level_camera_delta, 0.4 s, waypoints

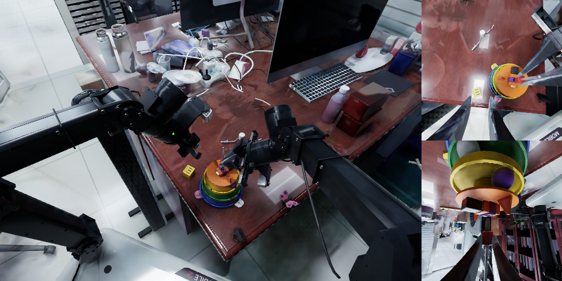R 42 497 359, -74 64 22, -30 -2 -95, 15. L -47 459 393, 44 81 39, 61 5 -79, 27. Camera 654, 0 75 66, 100 0 0

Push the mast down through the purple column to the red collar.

R500507501500499500485 L500500500500500500501
